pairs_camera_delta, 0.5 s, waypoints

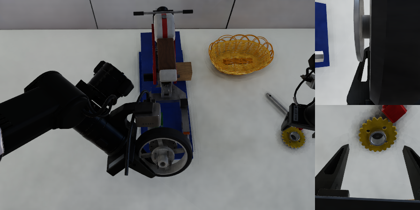R 341 62 678, -1 44 90, 98 20 -9, 72. L -14 122 546, 68 63 38, -2 53 -85, 22. Camera 684, 0 -45 -89

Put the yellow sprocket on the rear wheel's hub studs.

R: position x=+2 y=+7 z=+13 rotation rx=-0.2 ry=-2.3 rz=-5.1 grip=+1 | L: grip=-22
